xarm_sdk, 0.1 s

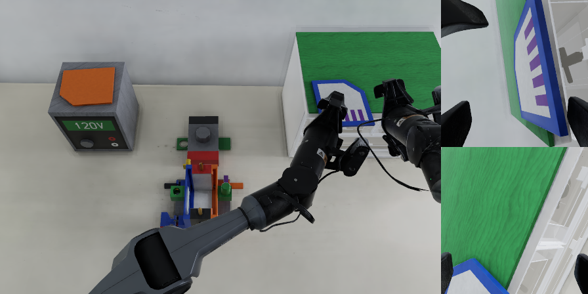R 450 -345 258, 74 -12 -66, -65 -35 -67, 99. L 438 -219 270, 88 -43 -21, -18 10 -98, 80. Camera 4 4 865, 51 0 -86, 1 -100 0
right.set_servo_cartesian([450.0, -345.3, 257.6, -134.3, -19.8, -80.9])
right.set_gripper_position(850)
left.set_servo_cartesian([437.8, -219.2, 270.4, -102.1, 0.6, -116.5])
left.set_gripper_position(684)

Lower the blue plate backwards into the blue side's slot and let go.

right.set_servo_cartesian([450.1, -345.4, 257.6, -134.2, -19.8, -80.9])
right.set_gripper_position(847)
left.set_servo_cartesian([437.4, -219.8, 271.6, -101.9, 0.6, -117.0])
